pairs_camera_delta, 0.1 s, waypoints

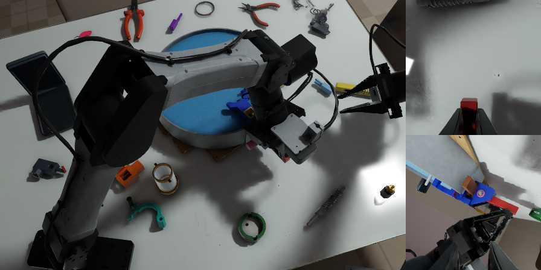R 278 -63 715, -87 26 42, 30 95 4, 26. L 161 32 728, 36 71 61, -79 57 -20, 12. Camera 737, -7 -47 -88

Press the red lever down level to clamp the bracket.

R: position x=-1 y=+1 z=+0 rotation rx=-0.1 ry=+0.2 rz=+0.5 grip=+1 | L: position x=+1 y=+4 z=+7 rotation rx=-0.4 ry=-0.1 rz=+0.3 grip=-6
